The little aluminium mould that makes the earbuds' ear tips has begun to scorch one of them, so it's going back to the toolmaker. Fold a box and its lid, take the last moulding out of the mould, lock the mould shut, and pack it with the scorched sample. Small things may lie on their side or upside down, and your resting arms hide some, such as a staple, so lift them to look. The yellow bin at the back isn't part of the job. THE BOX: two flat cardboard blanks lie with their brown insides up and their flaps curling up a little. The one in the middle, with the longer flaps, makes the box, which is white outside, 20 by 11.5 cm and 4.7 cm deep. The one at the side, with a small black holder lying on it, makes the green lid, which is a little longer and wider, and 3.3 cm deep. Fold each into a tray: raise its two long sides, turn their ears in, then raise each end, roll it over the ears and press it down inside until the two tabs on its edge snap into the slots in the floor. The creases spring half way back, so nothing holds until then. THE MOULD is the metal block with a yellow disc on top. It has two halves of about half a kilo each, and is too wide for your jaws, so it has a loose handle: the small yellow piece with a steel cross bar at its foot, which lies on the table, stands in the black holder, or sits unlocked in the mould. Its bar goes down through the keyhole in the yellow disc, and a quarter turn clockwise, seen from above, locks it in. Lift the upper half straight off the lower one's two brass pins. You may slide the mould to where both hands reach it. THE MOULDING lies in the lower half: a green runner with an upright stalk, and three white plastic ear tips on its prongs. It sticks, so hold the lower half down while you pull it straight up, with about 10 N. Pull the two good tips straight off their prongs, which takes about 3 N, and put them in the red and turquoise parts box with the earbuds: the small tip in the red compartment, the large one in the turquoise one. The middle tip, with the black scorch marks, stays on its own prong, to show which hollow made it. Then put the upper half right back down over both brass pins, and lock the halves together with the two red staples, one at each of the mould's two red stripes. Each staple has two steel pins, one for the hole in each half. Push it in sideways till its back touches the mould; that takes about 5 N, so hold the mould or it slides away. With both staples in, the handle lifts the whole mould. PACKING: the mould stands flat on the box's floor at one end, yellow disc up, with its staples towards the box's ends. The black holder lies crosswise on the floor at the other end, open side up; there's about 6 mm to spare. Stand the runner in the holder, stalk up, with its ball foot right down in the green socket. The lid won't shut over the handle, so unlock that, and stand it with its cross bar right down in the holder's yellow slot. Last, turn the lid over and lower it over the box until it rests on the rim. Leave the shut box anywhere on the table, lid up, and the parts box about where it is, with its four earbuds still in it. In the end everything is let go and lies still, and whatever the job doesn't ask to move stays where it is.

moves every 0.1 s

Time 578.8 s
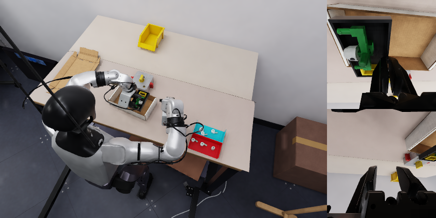C560 R506701377505577564400498509033e507668312 L461716393507598518406501535003e414668377

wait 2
L507505500501504500497
L513510500502509499497
L510515502503507500497
L502517505503503501497
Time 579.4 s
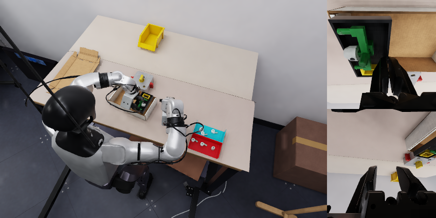C560 R506701377505577564400498509033e507668312 L466719392511598517409502542003e417669376

L498520504
L497522503
L497522503
L497520503
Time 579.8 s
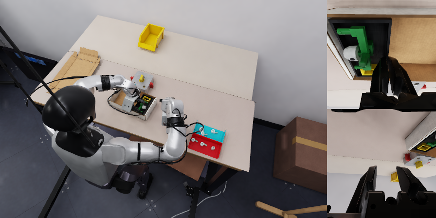C560 R506701377505577564400498509033e507668312 L466725392511598517409502542003e418671376

L497518503
L497512503
L500510501
L501509500
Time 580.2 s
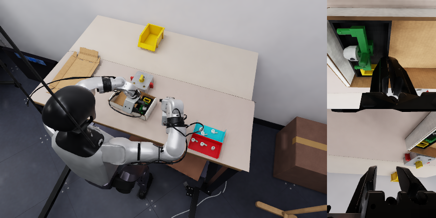C560 R506701377505577564400498509033e507668312 L466729392511598518409502542003e419674375

L503510499
L500507501
L500507500
L501508500
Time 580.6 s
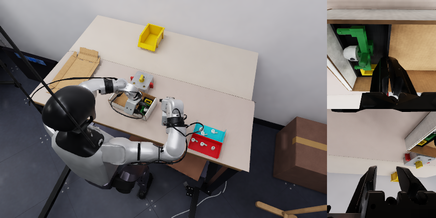C560 R506701377505577564400498509033e507668312 L468731391511598518409502542003e420674374

L501507500
L499506500
L496504502
L497504501
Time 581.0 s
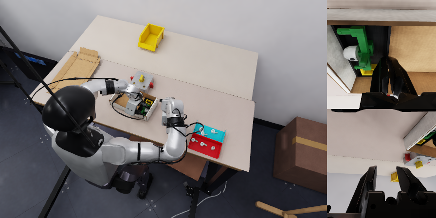C560 R506701377505577564400498509033e507668312 L468732391511598518409502542003e421675373

L496503502
L497503501
L497503501
L498502501
L498502501
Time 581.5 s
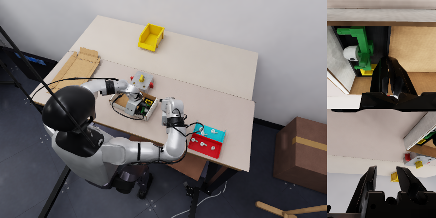C560 R506701377505577564400498509033e507668312 L468732392510598518409501542003e421675373

L498502500
L498501500
hold
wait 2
L499501500499500500514
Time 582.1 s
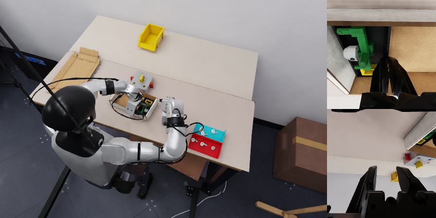C560 R506701377505577564400498509033e507668312 L468732392510598519409502542003e421675374

L500501500499500500505
L501499499500500500506
L504497500
L504489499
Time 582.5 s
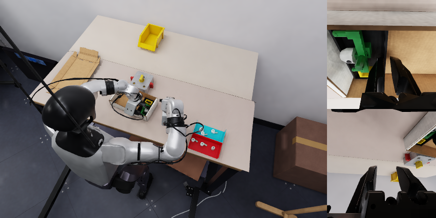C560 R506701377505577564400498509033e507668312 L467733392509598518409500542011e421675374

L504481500
L505482499
L505489497
L505494497
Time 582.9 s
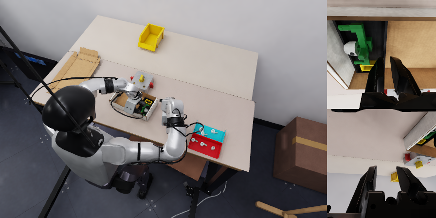C560 R506701377505577564400498509033e507668312 L467729392508598519409499542011e421674374

L505495498
L504495499
L504495499
L504496499
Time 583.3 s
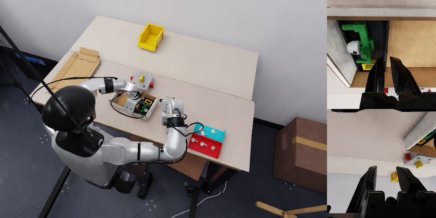C560 R506701377505577564400498509033e507668312 L468729392509598519409500542011e421673374

L502498500
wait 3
L500504500
L499508500
L500512500
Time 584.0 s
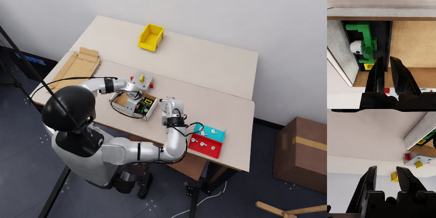C560 R506701377505577564400498509033e507668312 L468729391510598518409502542011e421674374

L499513501
L501509500
L502506499
L503504498
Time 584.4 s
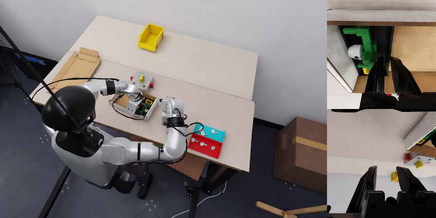C560 R506701377505577564400498509033e507668312 L469731391510598518409502542011e422675373

L503503498
L500499500
L498496502
L497491502
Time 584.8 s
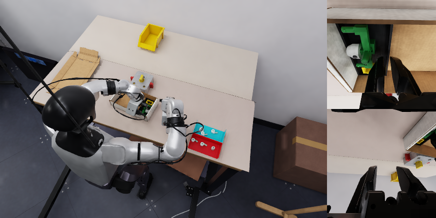C560 R506701377505577564400498509033e507668312 L469731391510598519409501542011e423675373

L498488501
L500491499
L500496499
hold
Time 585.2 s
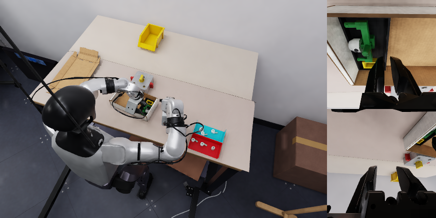C560 R506701377505577564400498509033e507668312 L469728391510598519409501542011e422673373

hold
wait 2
R485497499502493500500 L499484500
R471495498505485500500 L499468499
R459492497507479500500 L499465504502500498509
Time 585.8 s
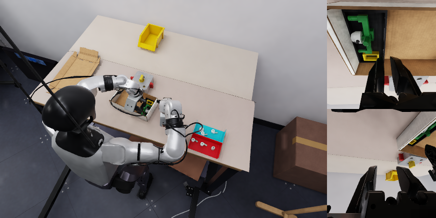C560 R500700377497575566400497500033e507669310 L469721392510597520409501542013e420670374

R458490497508478499500 L499472507504500497509
R472492498506485499500 L496484520511499495517
R487496498503493499500 L496490529516498493512
R498499499 L495493544524497490507
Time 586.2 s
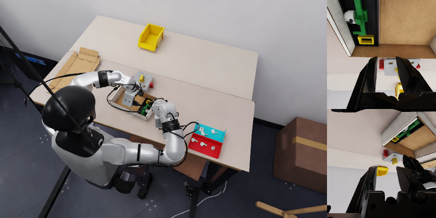C560 R492698377487571569401498484033e507669309 L467715399516593532408501540030e416667377

L494494552528497488500
L493493557531496487500
L493491558532497487500
L497493538522498491500
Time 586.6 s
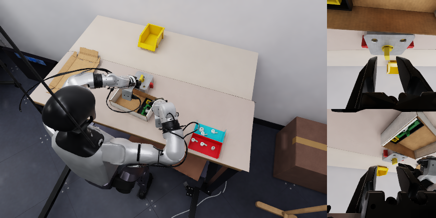C560 R492698376487571569401498484033e507669309 L464714417525575561406502535031e409669378

L499494519512500496500
L502497505504501499500
L500499502
L500499502
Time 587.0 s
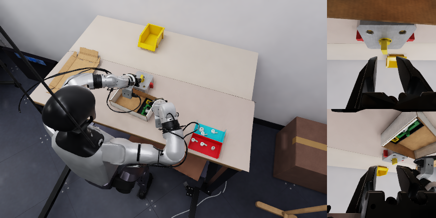C560 R492698376487571569401498484033e507669309 L464713420526571565407502536031e409670378

hold
hold
hold
hold
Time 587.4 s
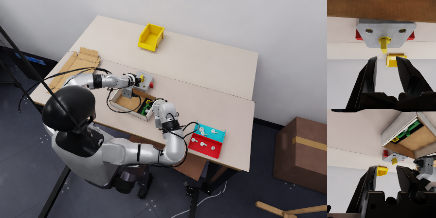C560 R492698376487571569401498484033e507669309 L464712420527570566407501536031e409670378

hold
L504507507502494499500
L507514514504489499500
L507517521505487500500
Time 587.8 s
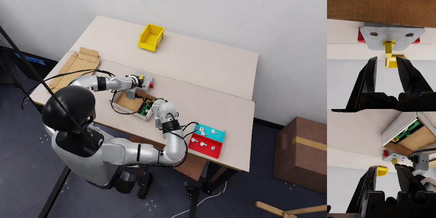C560 R492698376487571569401498484033e507669309 L468716421524569568405502531031e414673377

L503515524506487500500
L499513523504492501500
L497512522503495501500
L495507516501498501484
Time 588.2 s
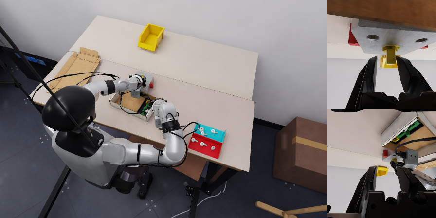C560 R492698376487571569401498484033e507669309 L469720427518567572403502523031e422677373

L495503509501498501484
L494500505501499502491
L497500502
L498500502
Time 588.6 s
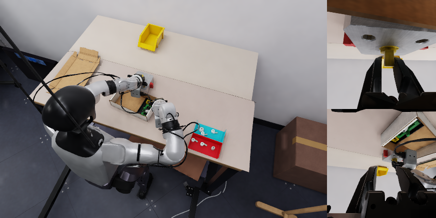C560 R492698376487571569401498484033e507669309 L468721429517566573402502522016e424677372

L498500502
L499500501501500501483
L500499500500500500483
L501499500500500500488
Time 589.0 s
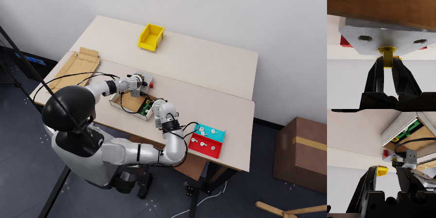C560 R492698376487571569401498484033e507669309 L468721429517566573402501522012e424677371

L500499500500500500488
L500499500500500500488
hold
hold
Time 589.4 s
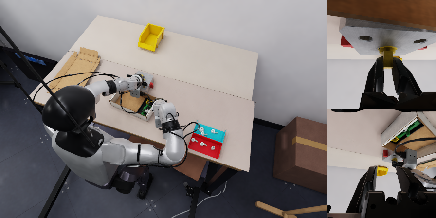C560 R492698376487571569401498484033e507669309 L468721429517566573402500522012e424677372

hold
hold
L500490500
L500480500
L501467501
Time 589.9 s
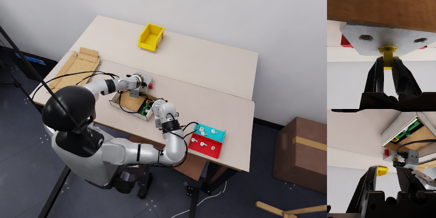C560 R492698376487571569401498484033e507669309 L467721428516569571403499523012e422676373

L504454504503499497490
L505445505504499496490
L504443505505498495490
L499455494504499496490
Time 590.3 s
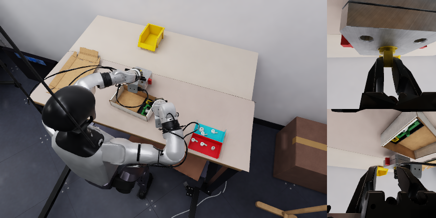C560 R492698376487571569401498484033e507669309 L467709427515569571403497523012e419669375

L496465484503500496490
L494475474503501496490
L496481467503502494490
L494485464503503494490
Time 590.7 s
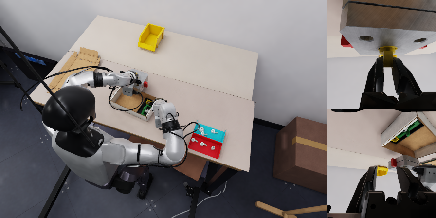C560 R492698376487571569401498484033e507669309 L462706418515570570403495525012e410667378

L494485464503503494490
L499482478503502494490
L500481482504502494490
L499482483504501493490
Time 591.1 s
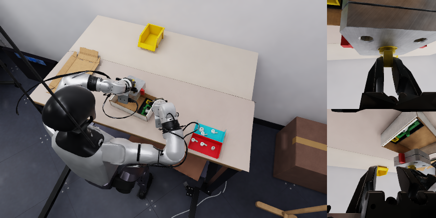C560 R492698376487571569401498484033e507669309 L459706408517570569404495529012e405668379

L496483482504500494490
L501484489504501494490
L503483493504501493490
L502483495504500493490e497489500
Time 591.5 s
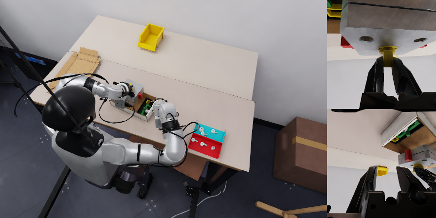C560 R492698376487571569401498484033e507669309 L457706402519570569405496530012e403668379

L500484494504499494490e498487500
L501486494503500495490
L502489494502500495490
L501487495502500495490
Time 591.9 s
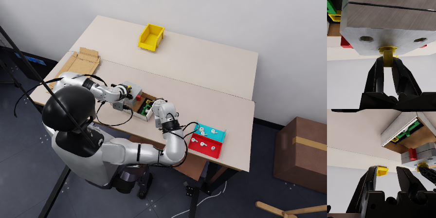C560 R492698376487571569401498484033e507669309 L455705399519570569405496531012e402666379

L502486496503500495490
L502486497503500495490e500487499
L504487499503500494490e501487499
L504487502503499495490
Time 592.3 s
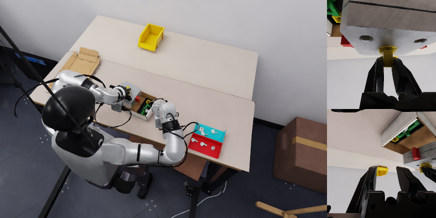C560 R492698376487571569401498484033e507669309 L454705397520569569405495532012e402664379

L505490502502499495490
L505488503503499495490
L507486503503499494490
L507486503503500495490
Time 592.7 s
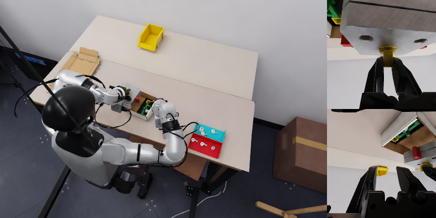C560 R492698376487571569401498484033e507669309 L454705397520569569405496531012e402663379

L507487503503500495490
L505491503502500496490
L502496502
L501498501
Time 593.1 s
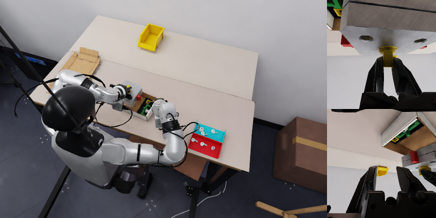C560 R492698376487571569401498484033e507669308 L456702398522567571405499531012e402663379

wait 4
L499504501
L499507502
L499510502500499500490
L498512501
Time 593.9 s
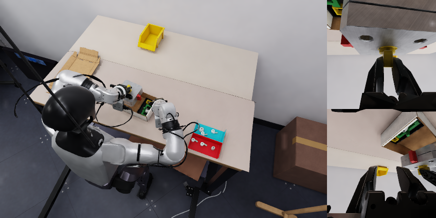C560 R492698376487571569401498484033e507669308 L456703399523566571405500531012e402663379

L498512501500498500490e505498500
L498511501e505496499
L498510500
L498509498
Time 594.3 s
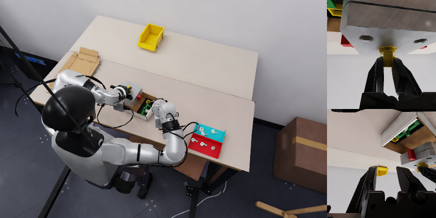C560 R492698376487571569401498484033e507669308 L455705400522565573404500529012e403663379

L499506497
L499504498
L499504498
L499504498
L499504498
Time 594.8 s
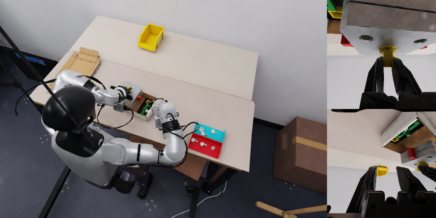C560 R492698376487571569401498484033e507669308 L455706399522566572404500529012e403663379

L499503499
L499502499
hold
hold
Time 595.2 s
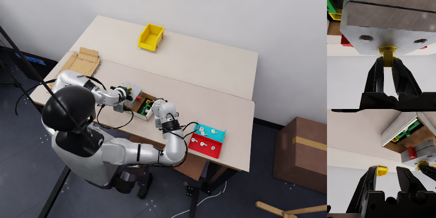C560 R492698376487571569401498484033e507669308 L455707399521566572404500529012e403663379

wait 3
L499503501
L498505501
L498507502
L498506503
L498505504
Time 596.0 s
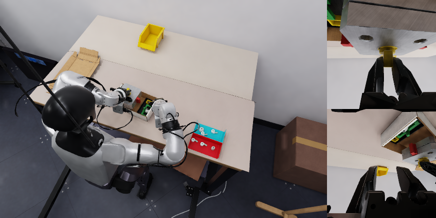C560 R492698376487571569401498484033e507669308 L454710399521568571404499529012e403665379

L498505503e501497500
L498505504e502496500
L498506503
L498508501
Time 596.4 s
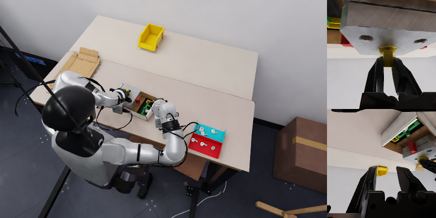C560 R492698376487571569401498484033e507669308 L453712400521567571404499529012e403665379

L498507502
L498507502
L498506503
L499504503
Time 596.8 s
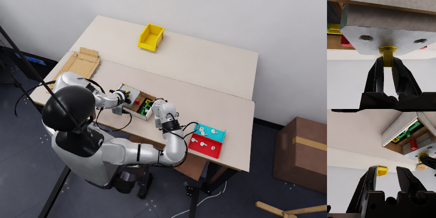C560 R492698376487571569401498484033e507669308 L452715400521567571404500529012e403666379

L500504502
L501504502e505499500
L501507500e506500500
L500508500
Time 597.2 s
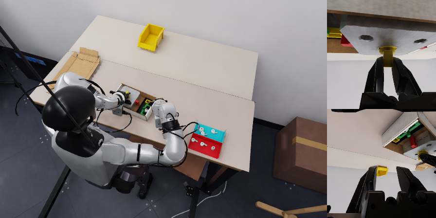C560 R492698376487571569401498484033e507669308 L452718400521567571404499529012e404667379

L500507501
L500507501
L501508501
L501507501
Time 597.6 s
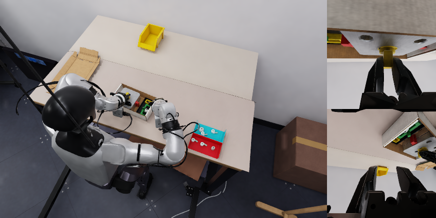C560 R492698376487571569401498484033e507669308 L452720400521567571404500528012e405668379

L501507501
L501509500
L500511498
L499514497
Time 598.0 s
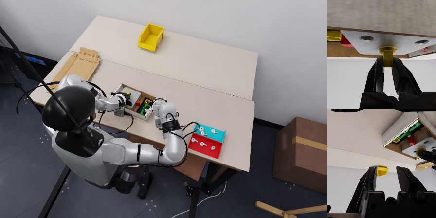C560 R492698376487571569401498484033e507669308 L453720401522565573404502527012e405670379

L498517496
L497517495498502503490
L500500500500500500490
L500500500500500500490
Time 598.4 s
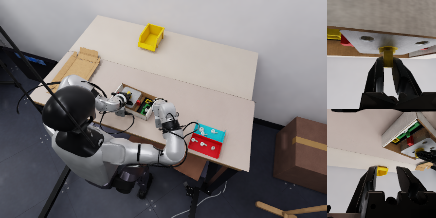C560 R492698376487571569401498484033e507669308 L453720401522563574404503527012e406670379

hold
hold
hold
L500503499500500500506
L500505499
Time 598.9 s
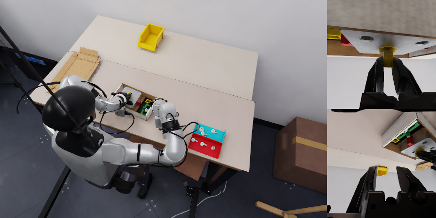C560 R492698376487571569401498484033e507669308 L453720401522563575404503526012e406670379

L500504499500500501514
L500504499500501501508
L497507497498501503515
L496509496498501503510
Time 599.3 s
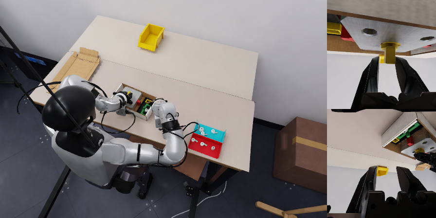C560 R492698376487571569401498484033e507669308 L454719402523561576403505526024e406670379

L496509496498501503507
L496508497498501503500
L497506497499501503500
L498504498
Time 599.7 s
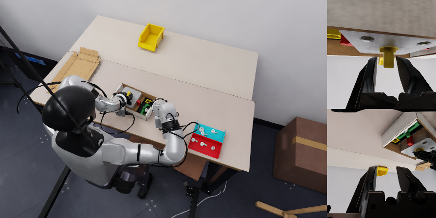C560 R492698376487571569401498484033e507669308 L454721402523562575404503527031e406671379

L498503499
L495490488
L491478477
L476474487495504502500
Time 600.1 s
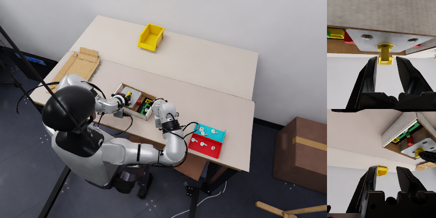C560 R492698376487571569401498484033e507669309 L451717398522563574404502527031e403667378

L463477505490509504500
R479506510496506501500 L452484518486511507500
R459513519493513501500 L455491513482515509500
R440521523488516504500 L453495507481516510500
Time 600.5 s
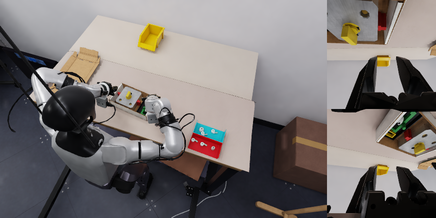C560 R483698382493572569400499491033e505671318 L435708405526573564407500537031e383655373

R445529519484520502500 L448497503481514511500
R445529519484520502500 L445497495482513510500
R449526521485522501500 L443497491483513510500
R451524522486522500500 L441495490484512510500
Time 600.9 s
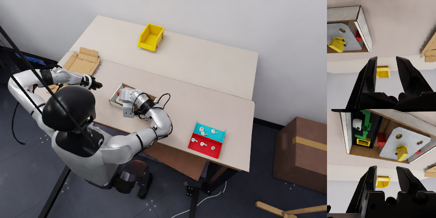C560 R461707389503582557401496512033e494676339 L416705405527585544414501551031e369650363

R451522524487522499500e445495547 L440494491485512510500
R473514516492516498500e464491528 L459497494490507508500
R494508508496510498500 L479499497495503505500
R504504501498504499500 L496500499
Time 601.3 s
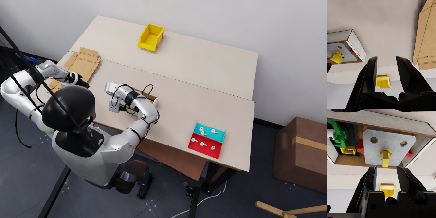C560 R451711394513587548404499529033e482676349 L404704402524591532418501557031e365650358

hold
hold
R498498501 L500499502
R498498501
